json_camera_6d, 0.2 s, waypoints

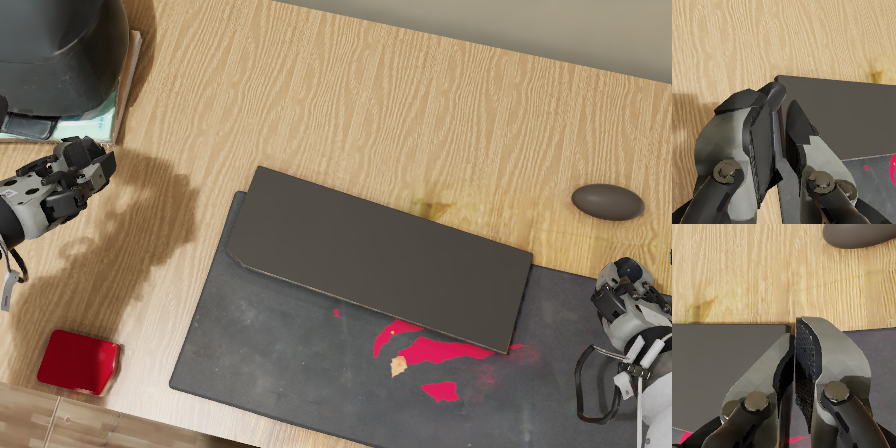R 300 51 759, -6 -60 80, 88 34 32, 0. L -241 -64 716, 60 -51 62, 79 22 -58, 0. Camera 873, 0 -28 -96
{"right": {"position": [0.300, 0.051, 0.759], "rotation": [0.466, -0.725, -0.507, 0.883, 0.340, 0.325], "gripper": 0.000}, "left": {"position": [-0.241, -0.064, 0.716], "rotation": [-0.155, -0.833, -0.530, 0.786, 0.221, -0.578], "gripper": 0.000}}

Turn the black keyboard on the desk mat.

{"right": {"position": [0.297, 0.055, 0.768], "rotation": [0.511, -0.714, -0.479, 0.857, 0.377, 0.352], "gripper": 0.000}, "left": {"position": [-0.227, -0.063, 0.736], "rotation": [-0.188, -0.858, -0.478, 0.777, 0.168, -0.607], "gripper": 0.000}}
